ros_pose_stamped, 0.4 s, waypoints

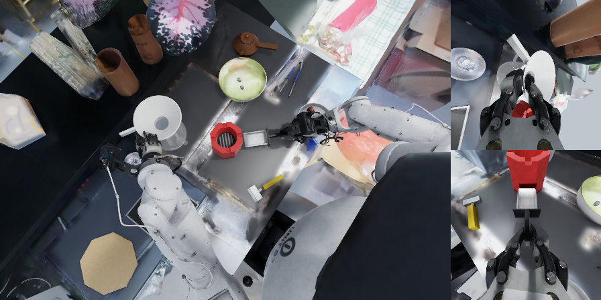R 240 -315 48, 65 63 -42, 69 -72 0, 11. L 556 -25 188, 72 -40 -56, 14 -72 68, 3. Camera 246 16 885, 14 -20 -97, -81 -58 0
right_pose: {position: {x: 0.2399, y: -0.3153, z: 0.0481}, orientation: {x: -0.782, y: -0.316, z: -0.499, w: 0.201}}
right_gripper: {position: 0.0106}
left_pose: {position: {x: 0.5558, y: -0.0251, z: 0.1876}, orientation: {x: 0.860, y: 0.206, z: 0.345, w: 0.316}}
left_gripper: {position: 0.0032}

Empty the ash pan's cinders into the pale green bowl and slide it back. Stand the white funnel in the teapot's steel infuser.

right_pose: {position: {x: 0.2572, y: -0.2966, z: 0.0481}, orientation: {x: -0.780, y: -0.317, z: -0.502, w: 0.200}}
right_gripper: {position: 0.0000}
left_pose: {position: {x: 0.5530, y: -0.0247, z: 0.1876}, orientation: {x: 0.858, y: 0.208, z: 0.345, w: 0.318}}
left_gripper: {position: 0.0000}
